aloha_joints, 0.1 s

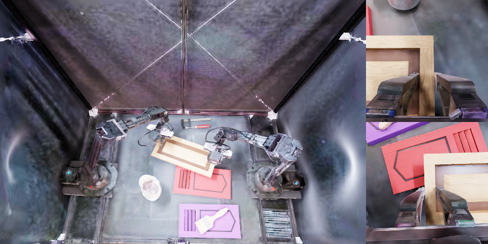R joints -38 6 34 36 67 -127, 87 -175 73, -54 18 -82, 35 94 -3, 24. L joints 43 33 -5 -18 94 155, 199 142 63, -55 18 -81, 35 94 -3, 24. Camera -217 4 1241, 43 0 -90, 1 -100 1
[0.757, 0.568, -0.095, -0.314, 1.638, 2.708, 0.37, -0.661, 0.102, 0.596, 0.621, 1.163, -2.217, 0.38]

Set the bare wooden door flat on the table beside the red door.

[0.769, 0.557, -0.082, -0.319, 1.617, 2.670, 0.00, -0.697, 0.137, 0.554, 0.580, 1.192, -2.268, 0.00]
